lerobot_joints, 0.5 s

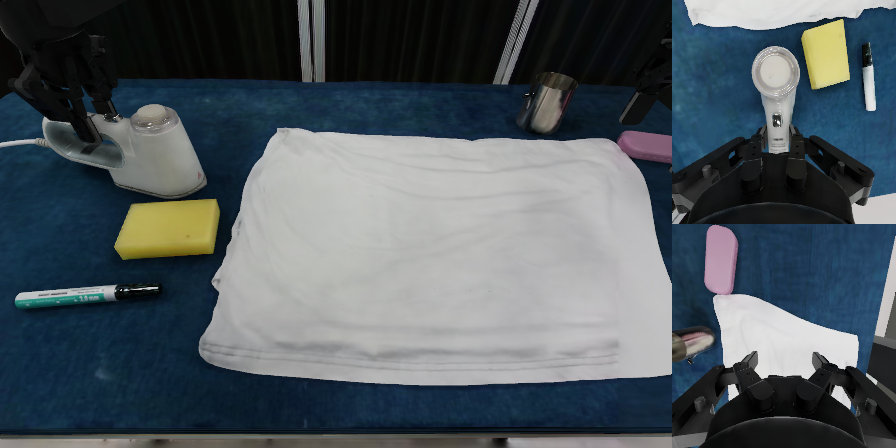R joints -4 1 -10 -148 0 148 30, 430 -361 118, 0 0 -100, -100 -1 0, 85. L joints 2 13 2 -136 -1 149 60, 502 285 85, -1 -1 -100, -99 17 1, 31. Camera 98 -21 338, 68 0 -73, 1 -100 1
{"right_j1.pos": -4.5, "right_j2.pos": 0.7, "right_j3.pos": -10.0, "right_j4.pos": -147.8, "right_j5.pos": 0.2, "right_j6.pos": 148.2, "right_j7.pos": 29.8, "right_grip.pos": 100, "left_j1.pos": 2.5, "left_j2.pos": 13.3, "left_j3.pos": 1.7, "left_j4.pos": -136.4, "left_j5.pos": -1.4, "left_j6.pos": 149.1, "left_j7.pos": 59.9, "left_grip.pos": 36}

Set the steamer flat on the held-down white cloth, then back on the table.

{"right_j1.pos": -4.5, "right_j2.pos": 0.7, "right_j3.pos": -10.0, "right_j4.pos": -147.8, "right_j5.pos": 0.2, "right_j6.pos": 148.2, "right_j7.pos": 29.8, "right_grip.pos": 100, "left_j1.pos": 2.0, "left_j2.pos": 11.9, "left_j3.pos": 1.9, "left_j4.pos": -136.4, "left_j5.pos": -0.5, "left_j6.pos": 148.4, "left_j7.pos": 58.9, "left_grip.pos": 77}
